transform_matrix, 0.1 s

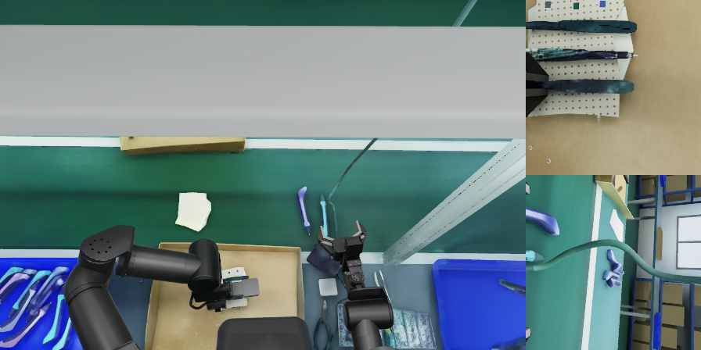R 462 -233 125, 95 13 -27, 14 -99 2, 107. L 234 138 36, 0 0 -100, -99 -13 0, 7. Camera 67 -5 1356, 41 1 -91, 1 -100 0
right matrix: 0.265 0.144 0.953 0.462 0.059 -0.989 0.133 -0.233 0.962 0.021 -0.271 0.125; gripper: 0.107
left matrix: 0.134 -0.991 0.001 0.234 -0.991 -0.134 0.002 0.138 -0.002 -0.001 -1.000 0.036; gripper: 0.007

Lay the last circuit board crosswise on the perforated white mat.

left matrix: 0.132 -0.991 0.001 0.235 -0.991 -0.132 0.002 0.137 -0.002 -0.001 -1.000 0.037; gripper: 0.020
